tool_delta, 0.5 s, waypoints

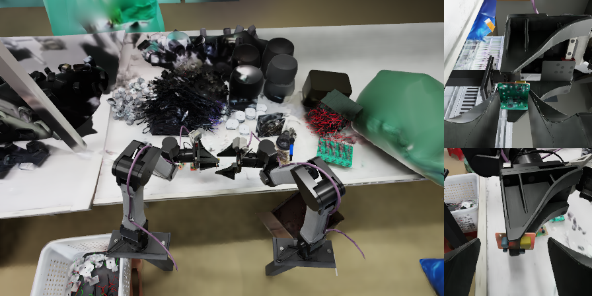R 5 858 461, -100 3 7, 7 2 100, 76. L -7 862 469, 100 1 8, 1 -100 1, 30. Camera 1003, 2 85 53, 100 -2 0

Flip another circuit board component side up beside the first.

R505501500499501498501 L500500500500500500490
